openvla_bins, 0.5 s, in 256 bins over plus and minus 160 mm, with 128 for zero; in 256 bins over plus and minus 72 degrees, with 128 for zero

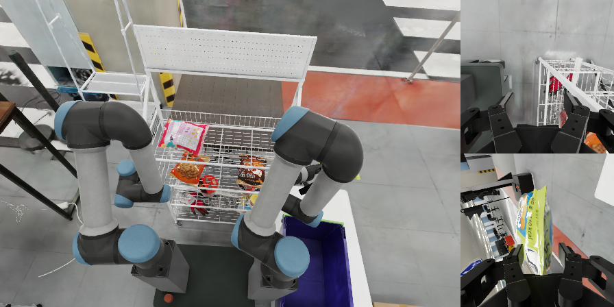R 406 67 1076, 80 -9 60, -49 47 73, 47. L -438 193 1287, 0 47 88, 3 -88 47, 64. Camera 1943, 3 -57 -82

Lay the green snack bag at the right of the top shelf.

57 68 71 143 136 87 140 128 128 128 128 128 128 190
